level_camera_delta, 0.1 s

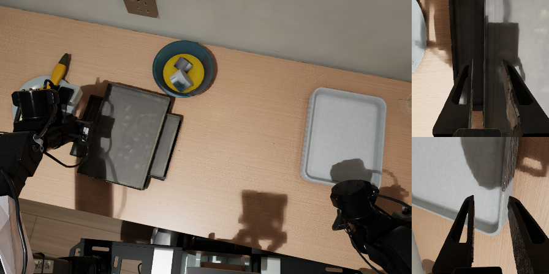R 346 740 29, 30 84 46, -16 52 -84, 28. L -299 742 197, 11 90 42, 96 0 -26, 26. Camera 865, 0 98 21, 100 0 0

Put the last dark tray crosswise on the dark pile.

R500500500500500500501 L500502499498500500501
